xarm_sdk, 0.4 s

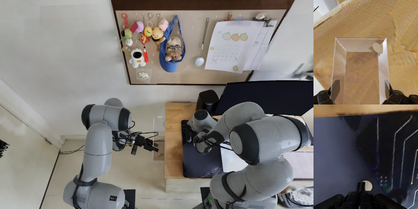R 356 -249 17, 0 -17 -99, 100 -8 1, 2. L 351 40 -73, -30 -91 -29, 69 1 -72, 81. Camera -116 24 1159, 56 1 -83, -2 -100 -3
right.set_servo_cartesian([356.2, -249.3, 16.5, 179.3, 9.6, 85.3])
right.set_gripper_position(22)
left.set_servo_cartesian([351.2, 39.6, -73.0, -112.0, 38.7, 147.8])
left.set_gripper_position(772)

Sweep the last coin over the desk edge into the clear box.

right.set_servo_cartesian([368.7, -193.2, 1.7, 180.9, 9.9, 84.8])
left.set_servo_cartesian([351.1, 39.5, -73.1, -112.0, 38.7, 147.8])
left.set_gripper_position(397)
